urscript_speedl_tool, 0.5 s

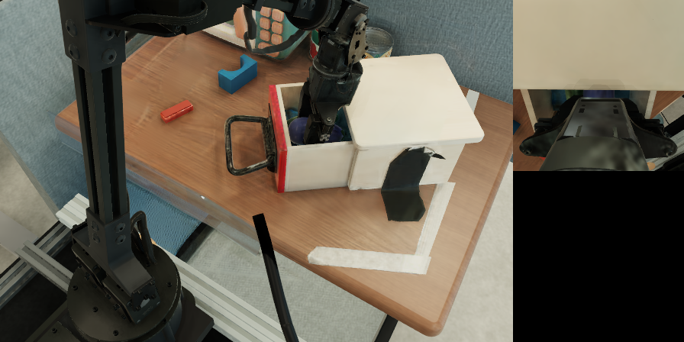R 68 432 405, -13 99 -2, 11 -1 -99, 32. Camera 504, 0 79 61, 100 0 0

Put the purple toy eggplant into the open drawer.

speedl(in_tool([0.000, 0.004, 0.005, -0.01, 0.09, 0.00]), a=5)
rq_move(8)
